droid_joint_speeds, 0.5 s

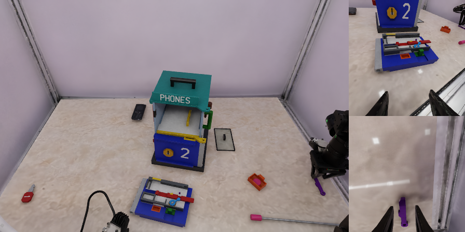R joints -17 94 53 -46 0 -11, 260 -481 25, 3 -1 -100, -11 -99 1, 31. L joints -107 94 21 18 -62 -62, 66 114 46, 76 -52 -39, -50 -85 15, 60. Camera -174 19 664, 76 -2 -65, -2 -100 0

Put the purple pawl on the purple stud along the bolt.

[0.00, -0.01, -0.01, 0.01, 0.00, 0.00, 0.66, 0.00, 0.00, 0.00, 0.00, 0.00, 0.00, 0.36]
